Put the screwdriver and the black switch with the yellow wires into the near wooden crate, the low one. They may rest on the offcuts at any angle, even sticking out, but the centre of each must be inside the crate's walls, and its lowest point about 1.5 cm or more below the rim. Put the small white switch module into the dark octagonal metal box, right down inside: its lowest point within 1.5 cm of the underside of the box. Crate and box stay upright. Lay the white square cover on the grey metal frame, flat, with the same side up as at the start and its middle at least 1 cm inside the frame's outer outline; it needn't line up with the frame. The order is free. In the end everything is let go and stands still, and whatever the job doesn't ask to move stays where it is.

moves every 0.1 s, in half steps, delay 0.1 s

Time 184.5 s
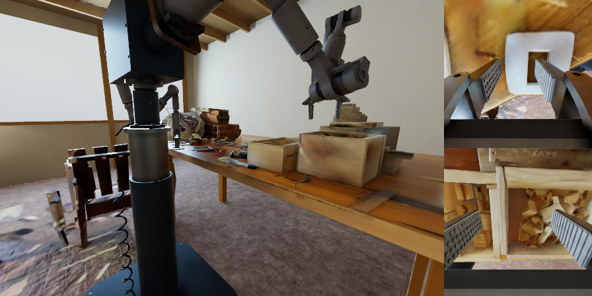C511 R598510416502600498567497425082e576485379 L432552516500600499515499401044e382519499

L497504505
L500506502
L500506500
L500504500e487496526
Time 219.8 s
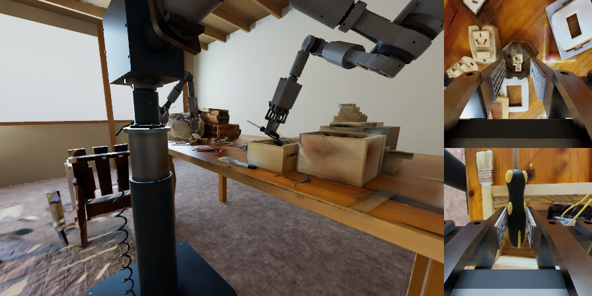C511 R551523424469593519576512564023e590475345 L457527542510600499487500401033e403500543

R518560476
R508550484
R505536489
R504526493
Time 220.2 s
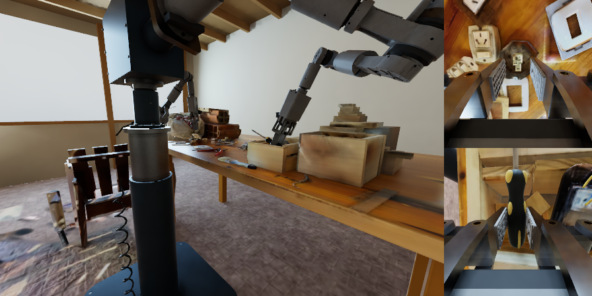C511 R555534419467593519575513565023e586479334 L457527542510600499487500401033e403500543

R503520495
R501510496
hold
hold
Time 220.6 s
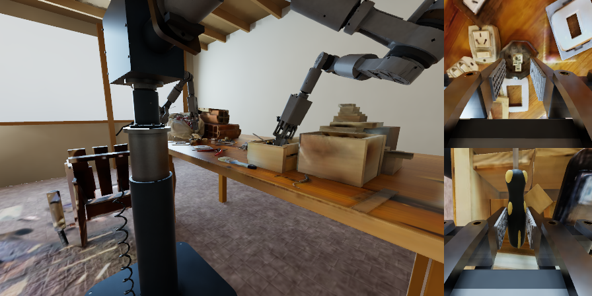C511 R556537418467593519575513565023e585480333 L457527542510600499487500401033e403500543

hold
R500500500500500500514
R500500500500500500512
R500500500500500500510
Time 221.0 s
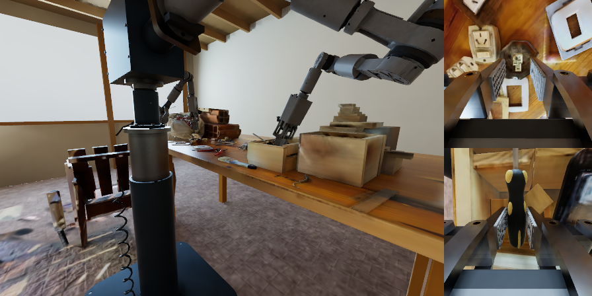C511 R556537418467593519575513565027e585480333 L457527542510600499487500401033e403500543

hold
hold
hold
hold
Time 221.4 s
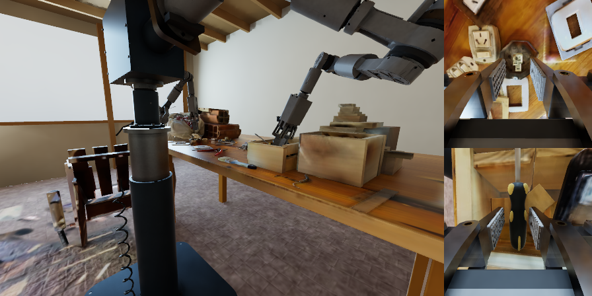C511 R556537418467592519575513565032e586479333 L457527542510600499487500401033e403500543

R502484499
R505468497
R514446503499502496500
R520428509498502491500
R522428526499504479500
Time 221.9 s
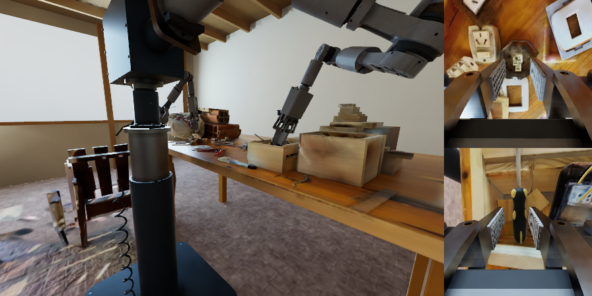C511 R556529418468593518576513564032e588476335 L457527542510600499487500401033e403500543

R523436539499506471500
R516452533501502478500
R510468525501502486500
R505486512500502494500
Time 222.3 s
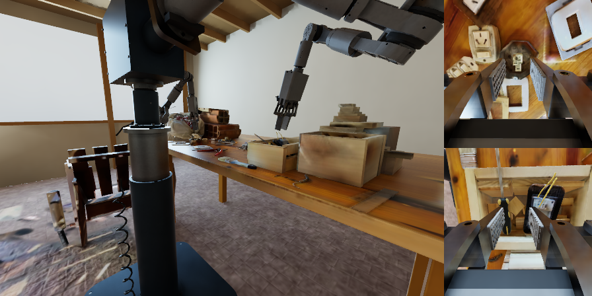C511 R561517424485597519579501561032e594468346 L457527542510600499487500401033e403500543

R500494506
hold
hold
hold
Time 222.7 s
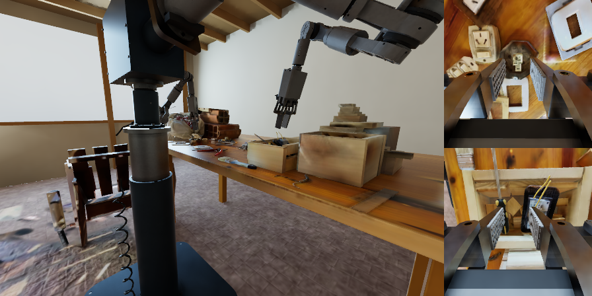C511 R561515425486597519579499561032e594467348 L457527542510600499487500401033e403500543

hold
hold
hold
hold
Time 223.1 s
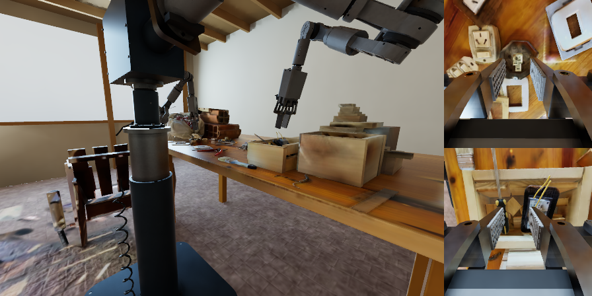C511 R561515425486597519579499561032e594467348 L457527542510600499487500401033e403500543

hold
hold
hold
hold
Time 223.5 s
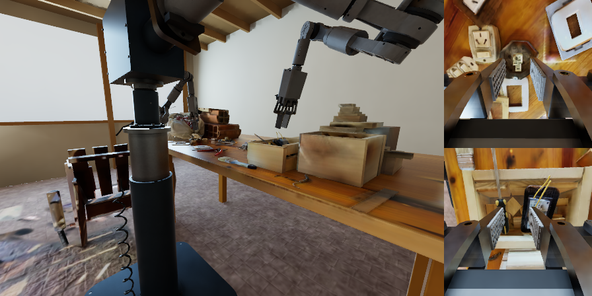C511 R561515425486597519579499561032e594467348 L457527542510600499487500401033e403500543

hold
hold
hold
hold
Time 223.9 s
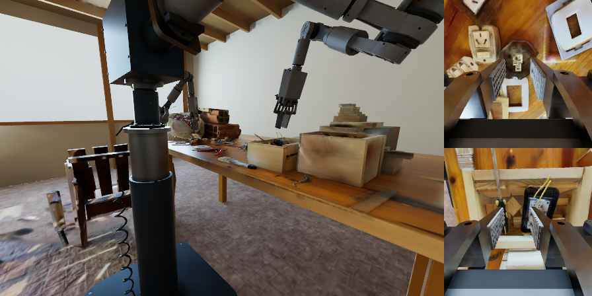C511 R561515425486597519579499561032e594467348 L457527542510600499487500401033e403500543

done
